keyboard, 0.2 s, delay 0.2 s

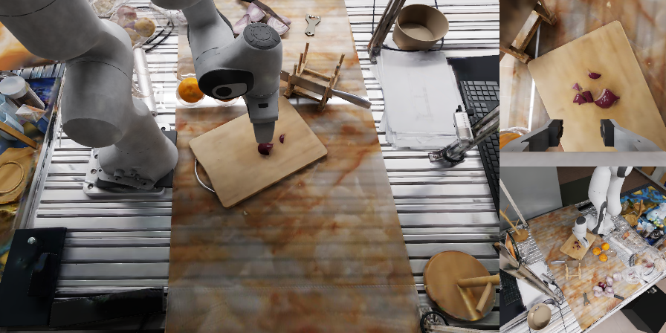R 16 722 454, 0 100 0, 10 0 -99, 42. Camera 827, -1 92 40, 100 1 0

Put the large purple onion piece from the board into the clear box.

> d6 f5 s14 e8 z2
